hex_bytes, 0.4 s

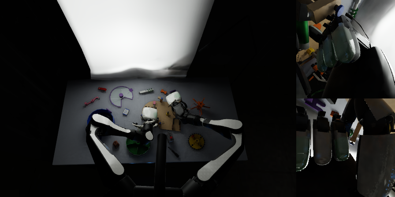R 167 1194 496, -41 91 -5, 21 4 -98, 0, tips 44 82 60, 46 61 67, 19 76 -1, 32 72 -13, 47 73 -29. L 24 1185 403, 32 93 16, 2 -18 98, 15, tips 16 -91 64, 20 -53 70, 9 -76 -4, 27 -74 -14, 44 -77 -30. Camera 1209, 0 91 42, 100 0 0

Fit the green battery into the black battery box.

7FE80380180B7F5801FFF80080080080080080080080080080080080080080080081480282484192483BFFF800800800800800800800800800800800800800800800
